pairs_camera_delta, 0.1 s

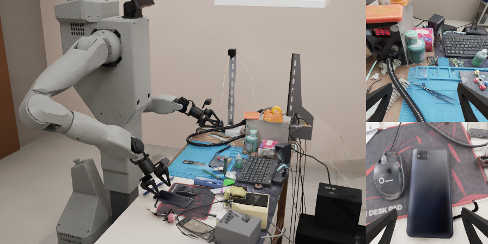R -83 281 1695, 59 81 -1, -48 33 -81, 89. L 177 7 2160, 86 48 -16, -34 31 -89, 89. Camera 894, 0 -94 -34

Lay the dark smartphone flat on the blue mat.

R: position x=+9 y=+10 z=-1 rotation rx=+0.3 ry=-0.2 rz=+0.6 grip=+1 | L: position x=-1 y=+2 z=+0
